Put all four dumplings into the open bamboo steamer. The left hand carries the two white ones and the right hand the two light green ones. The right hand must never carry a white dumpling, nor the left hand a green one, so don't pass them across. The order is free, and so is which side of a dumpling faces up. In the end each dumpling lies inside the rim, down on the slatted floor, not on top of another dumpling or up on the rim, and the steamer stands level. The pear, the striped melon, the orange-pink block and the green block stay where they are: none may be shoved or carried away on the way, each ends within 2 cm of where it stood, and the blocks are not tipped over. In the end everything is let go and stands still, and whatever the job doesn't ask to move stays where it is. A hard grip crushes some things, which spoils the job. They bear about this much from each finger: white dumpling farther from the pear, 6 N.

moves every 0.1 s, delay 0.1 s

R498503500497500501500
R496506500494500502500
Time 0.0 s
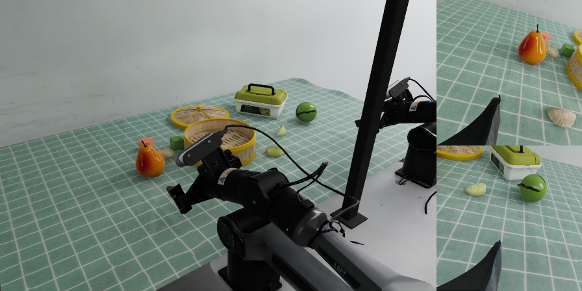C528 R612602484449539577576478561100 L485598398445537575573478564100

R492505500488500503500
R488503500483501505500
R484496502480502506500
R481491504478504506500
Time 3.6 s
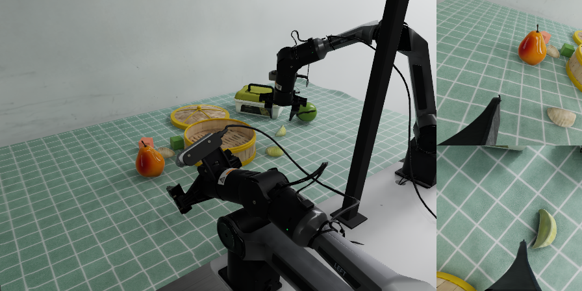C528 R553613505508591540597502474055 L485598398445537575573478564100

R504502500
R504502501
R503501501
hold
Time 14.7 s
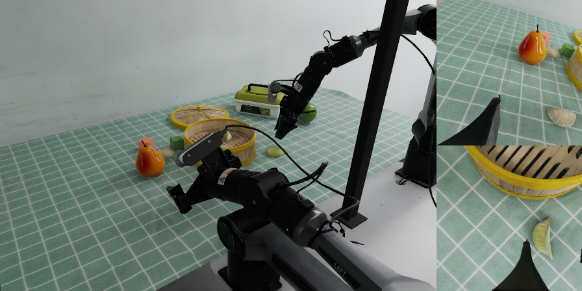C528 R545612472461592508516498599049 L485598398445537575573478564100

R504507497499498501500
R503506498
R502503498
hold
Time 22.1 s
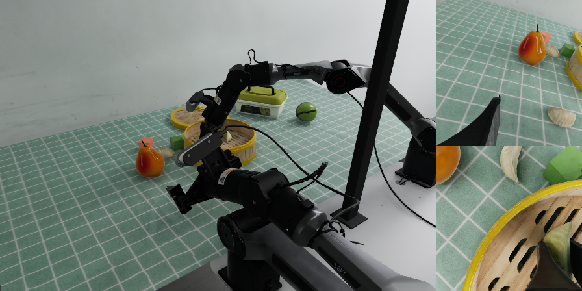C528 R489620476457590511524499597022 L485598398445537575573478564100

R498505496
R498504496
R498504496
R499504496
R499503497
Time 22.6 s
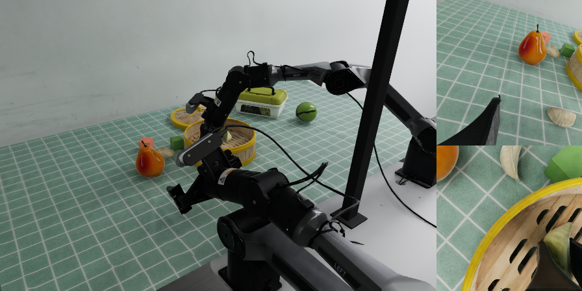C528 R489621476458590511524499597022 L485598398445537575573478564100

R499502498500500500516
R499501499500500500516
R499501500500501500509
hold
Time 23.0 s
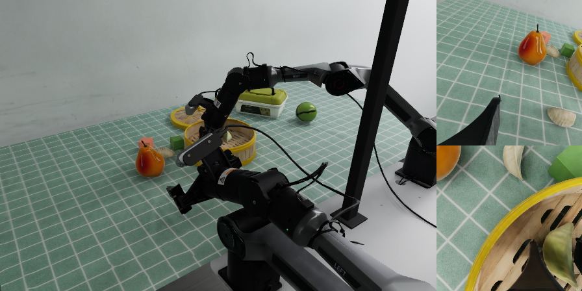C528 R489622475458590511524499597037 L485598398445537575573478564100

hold
hold
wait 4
R506493498 L500500500497501501500
R511486497 L501500501494503502500
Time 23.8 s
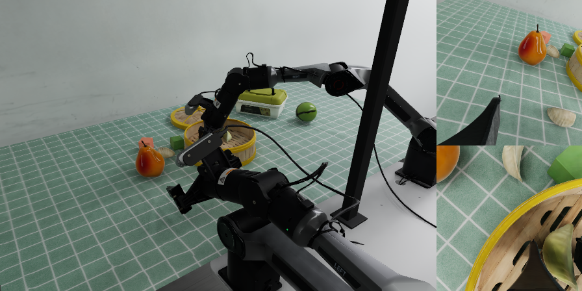C528 R489622475458590511524499597037 L485598398445537575573478564100

R522479495500499501500 L502499501491505503500
R530474494 L502498502488506504500
R529475495 L502499502488506504500
R531477494 L502499502488506504500
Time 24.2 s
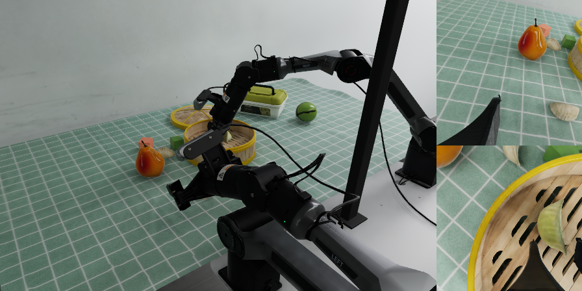C528 R499614473458590511524499597037 L486598398448544573578491562100

R534479493 L502499502488507503500
R538480492500499502500 L503499503487507503500
R526485495 L502499502491505502500
R527487495 L502499502490506503500
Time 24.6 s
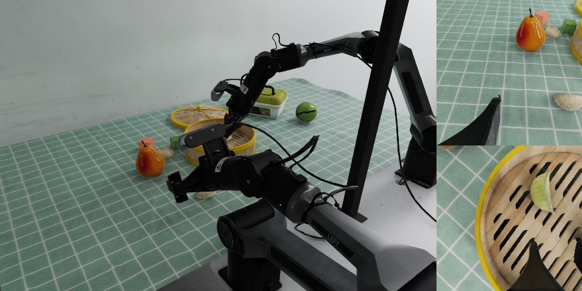C528 R509609471457590511524500597037 L486598399451551571583501556100

R532487494 L502499503489507502500
R539486492 L502499504488508503500
R528489494 L502499503491506502500
R528490494500499502500 L502500503491507502500
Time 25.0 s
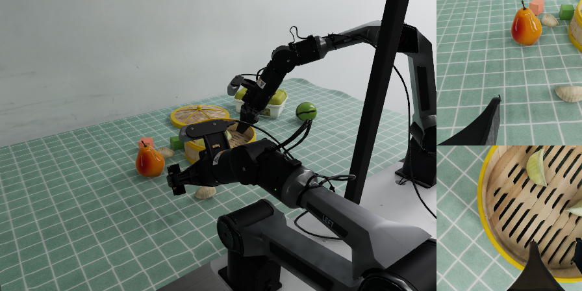C528 R519605469457589511523500597037 L487598399454556569586508551100

R533491493 L502500503489508503500
R540490492 L502500504487509503500
R529492494 L501499503491507503500
R529493494500498502500 L501499503491507503495
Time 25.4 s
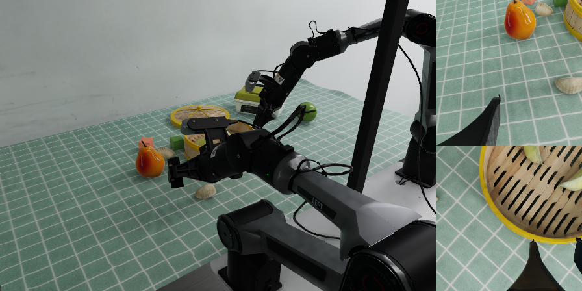C528 R530602467456589511523500597037 L487598400458563566589516542100

R534493493 L501500504490508503495
R541493491 L501500505488510503500
R529495494 L501500503491507502500
R529494494 L501500504491508502500
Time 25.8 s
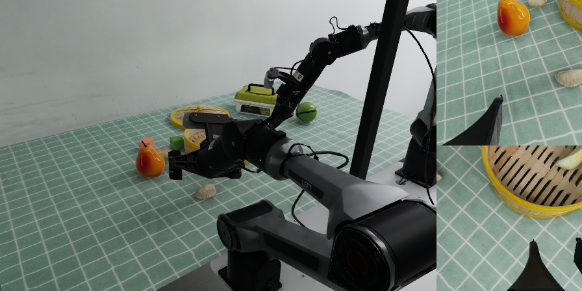C528 R542599465455588511522499598037 L488598402461568562592525530096

R534494492 L502501504491509501500
R542493491 L502501505489510501500
R531495493 L502500504492508501500
R525489494499499500500 L502501506490510501492
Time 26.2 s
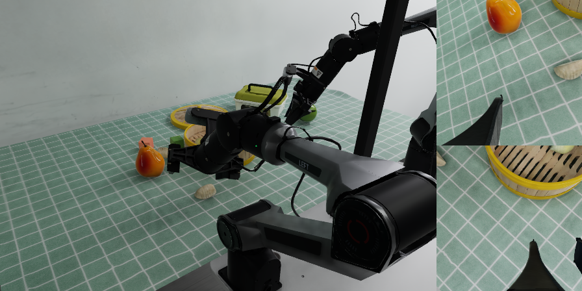C528 R552596463453587511522499598037 L488598403465574558594530518094

R523482494 L503502507488513501492
R518486495 L503502509485516502491
R512494496 L503503510484517502494
R506500497 L503503510484518501491
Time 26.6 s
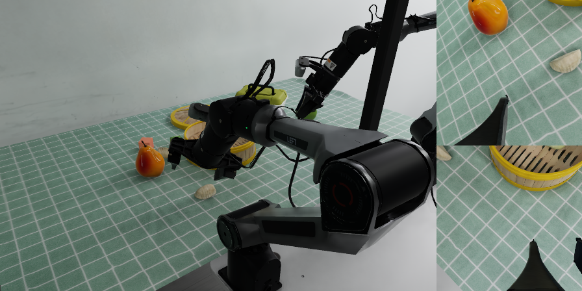C528 R556592463453587511521499598037 L488599406472582551594534497082

R503500497 L503504510484519502494
R503500497 L503505510485520501491
R503500497 L504506510486520500493
R502501498 L505506511486521500490
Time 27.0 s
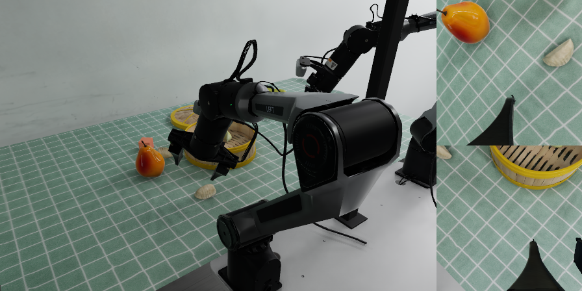C528 R556591462453587511521499598037 L488600408479588542590534474073

R502501499 L505506511486521499493
L505507511486521499490
L505508511487521498493
L506509511488521498491
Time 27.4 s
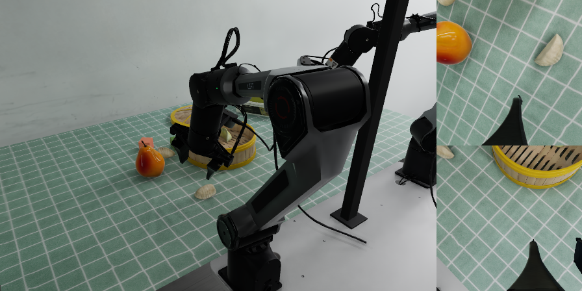C528 R557591462453587510521500598037 L489602412487594532581529449060

L506510511488522497494
L507511511488522496494
L507510511488522496500
L508511511489522495500
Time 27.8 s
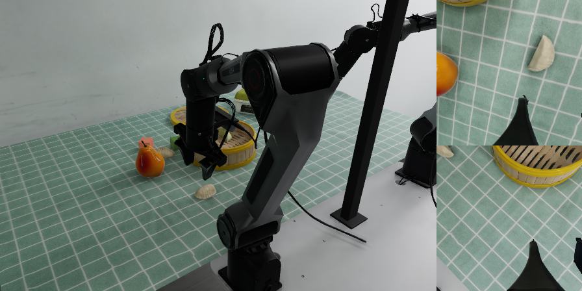C528 R557592462453588510521500598037 L489606416496598521566519427052

L508511510489522495500
L507508506493516496500
L507508504494513496500
L507507504494512496500
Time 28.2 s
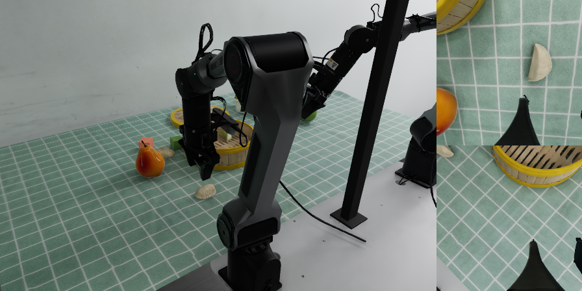C528 R557592462453588510521500598037 L490609419501599513551511415052

L507508505494512495500
L506506504494511495500
L506506504495510495500
L507507504495510496500
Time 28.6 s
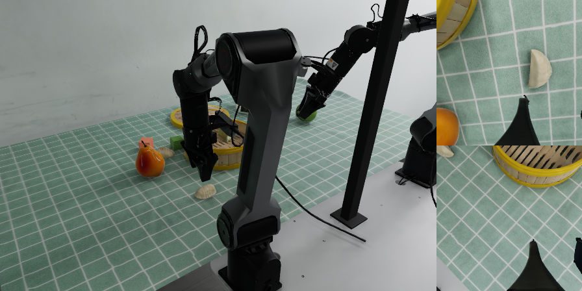C528 R557592462453588510521500598037 L491611421506600508540505409052

L507506503495509496500
L506504501496506497500
L505502499497503497500
L505501499498501498500
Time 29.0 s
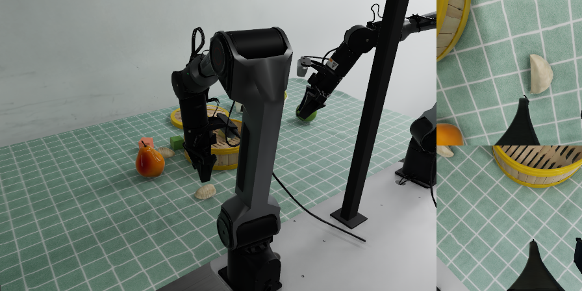C528 R557592462453588510521500598037 L491613422508600504533502406052

L505501499
L505501499
L504500499
L503500500
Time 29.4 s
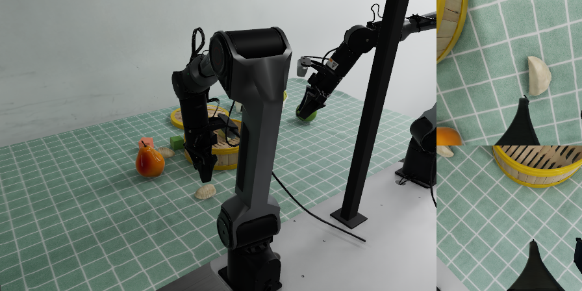C528 R557592462453588510521500598037 L492613421509600503533500406052

hold
hold
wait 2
L500503500501498498500
L500507501502496496500
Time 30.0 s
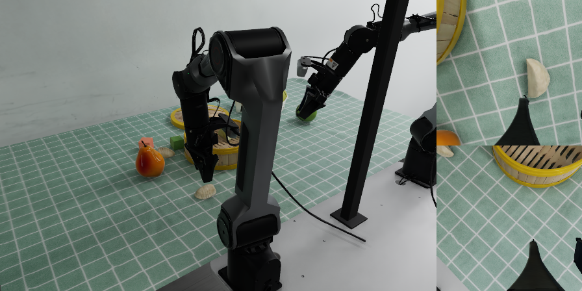C528 R557592462453588510521500598037 L493613422510599503533500406052

L501515502503494494500
L500522503503492493500
L500527503503493494500
L500529503503494495500
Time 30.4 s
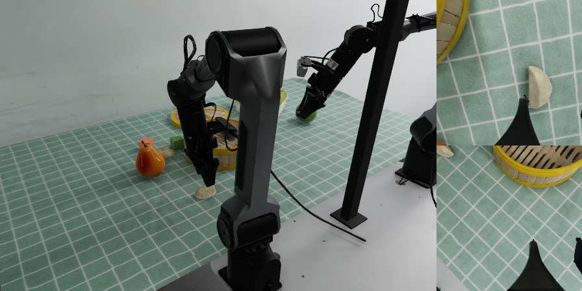C528 R557592462453588510521500598037 L494619423518598506541498409052

L500527502502496498500
L500524501
L499519499501499500488
L499515499501500501488
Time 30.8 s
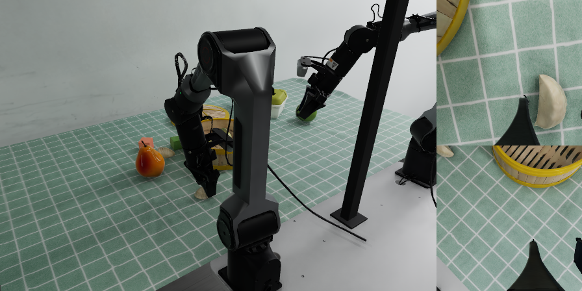C528 R557592462453588510521500598037 L494626423520598508543499410044

L499509498501500501487
L499505498500500501492
L499503498
L499503498
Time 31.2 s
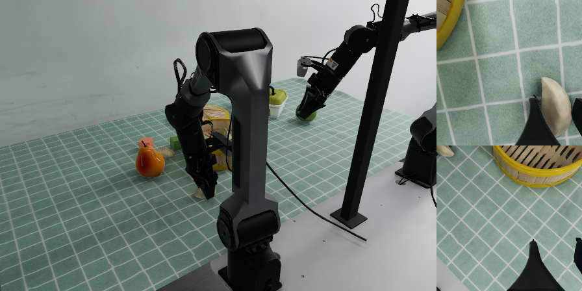C528 R557592462453588510521500598037 L494628423519598508543499410034

L499503498
L499502498
L499502498500500500493
L500502498500500500493
hold
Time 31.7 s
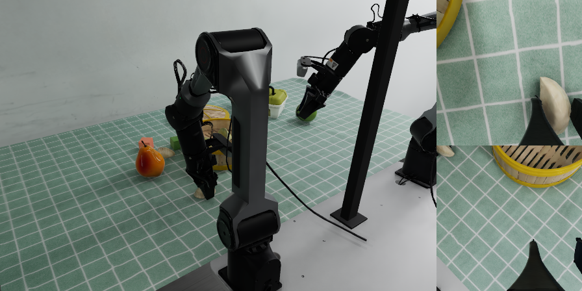C528 R557592462453588510521500598037 L494628423519598509543499410029

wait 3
L500495500
L499489500
L497478504500498500500
L494467509501497500500
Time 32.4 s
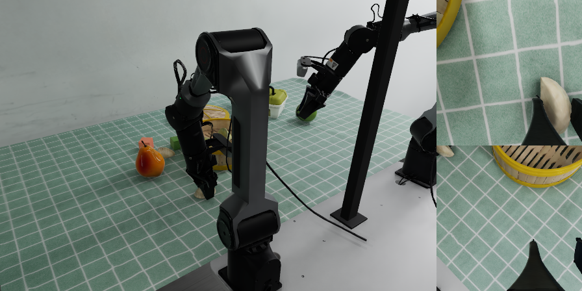C528 R557592462453588510521500598037 L494626423520598508544498410029

L490461518502493502500
L489461523502491502500
L492472517501493502500
L496483509501496501500
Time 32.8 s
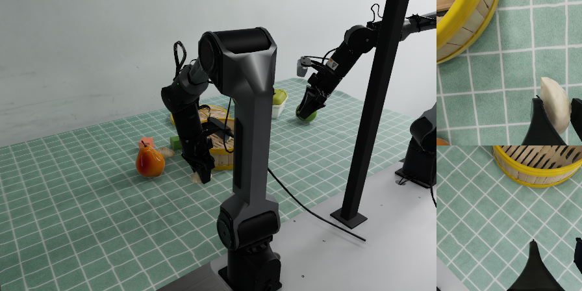C528 R557592462453588510521500598037 L491617429518598511551500414029

L499490504
L499492503
L499492503
L499492503
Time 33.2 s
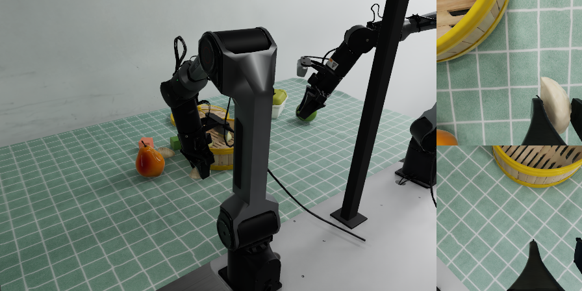C528 R557592462453588510521500598037 L491616429518598511552500415029

L499493503
L500496502
L500498501
hold
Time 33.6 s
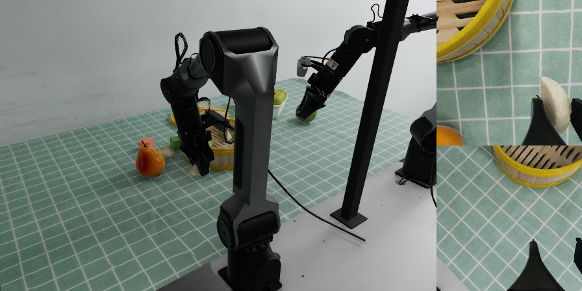C528 R557592462453588510521500598037 L491615430517598511552501415029

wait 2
L498493504
L497486507500498500500
L495483520501493500500
L494483530501489500500
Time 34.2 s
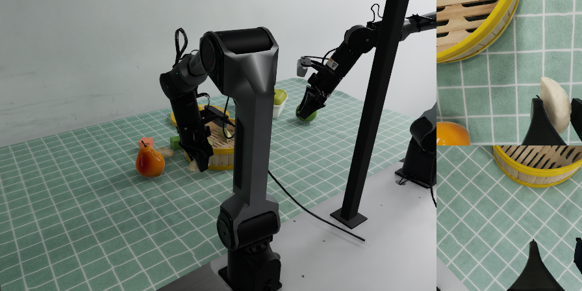C528 R557592462453588510521500598037 L489611432517598513554502416029

L496490524500491500500
L497495526500489499500
L497496531500488499500
L496497532500488499500
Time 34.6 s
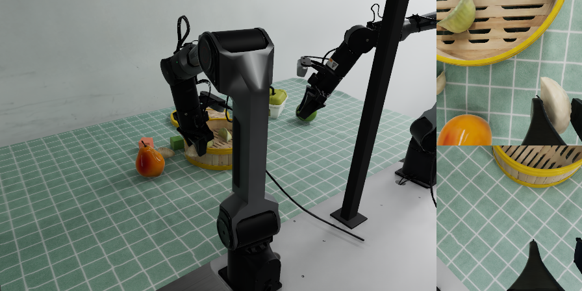C528 R557592462453588510521500598037 L488606444514597518565505424029

L497497535500487498500
L499497537501486498500
L500498533501487498500
L501499535501486498500
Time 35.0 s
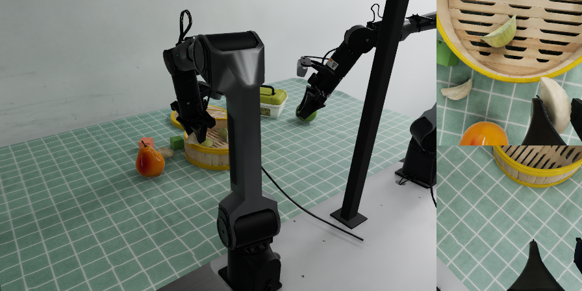C528 R557592462453588510521500598037 L487603455512597522574505433029

L502500538501485497500
L502502533501487497500
L504503534502487497500
L505505538502486497500
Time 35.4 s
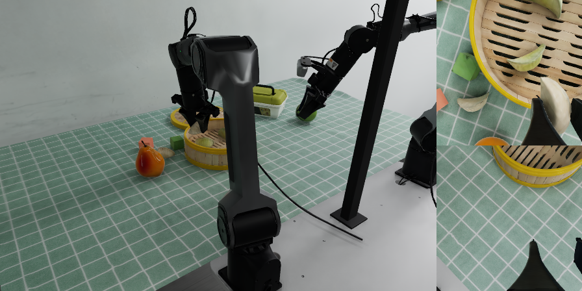C528 R557592462453588510521500598037 L488602466511596525583505445029

L505505534502487497500
L507510534501487496500
L508514536502486496500
L506514530502489497500
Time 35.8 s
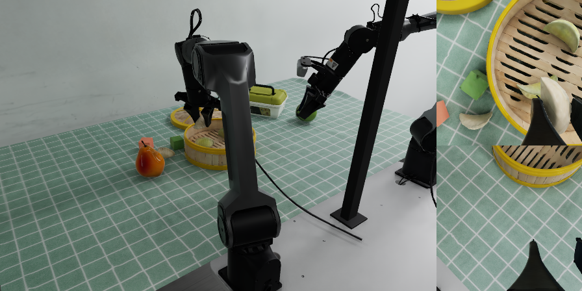C528 R557592462453588510521500598037 L491604478511595528591502458029

L505520525501492498500
L503523521501494499500
L502524518501495499500
L501518513501496499500
